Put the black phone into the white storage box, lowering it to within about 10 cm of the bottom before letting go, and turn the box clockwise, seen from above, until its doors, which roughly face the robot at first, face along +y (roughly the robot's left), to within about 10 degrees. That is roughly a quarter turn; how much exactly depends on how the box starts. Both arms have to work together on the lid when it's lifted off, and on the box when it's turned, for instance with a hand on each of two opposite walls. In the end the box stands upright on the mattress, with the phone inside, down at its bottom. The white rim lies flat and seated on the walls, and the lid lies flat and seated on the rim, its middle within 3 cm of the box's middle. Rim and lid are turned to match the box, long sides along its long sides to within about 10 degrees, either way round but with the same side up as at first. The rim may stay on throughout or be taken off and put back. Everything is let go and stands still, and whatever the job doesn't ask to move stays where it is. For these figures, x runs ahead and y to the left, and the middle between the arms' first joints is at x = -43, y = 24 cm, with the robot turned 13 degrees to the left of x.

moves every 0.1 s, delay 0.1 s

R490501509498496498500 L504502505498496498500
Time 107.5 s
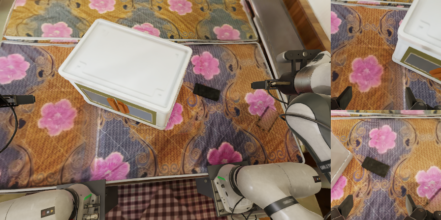C568 R605636334494588547599501511090e610587184 L388634310497588547600499510089e423584165

R479503518497493496500 L507503510497492496500
R471503525496491495500 L510504514495491495500
R473502525496491495500 L509503514495491495500
R476501522496491495500 L509503512495491496500
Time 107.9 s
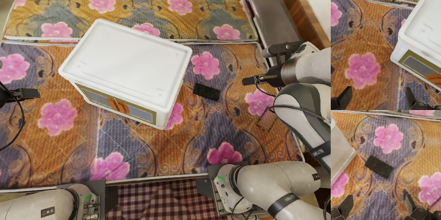C568 R597638341494590542598496521090e612578193 L390636314497590543598494520089e424579170

R475501522496491495500 L509503512496491496500
R473503523496491496500 L509503513496491496500
R474502523496491496500 L509504513495491496500
R474502523496491496460 L510503513495490496460
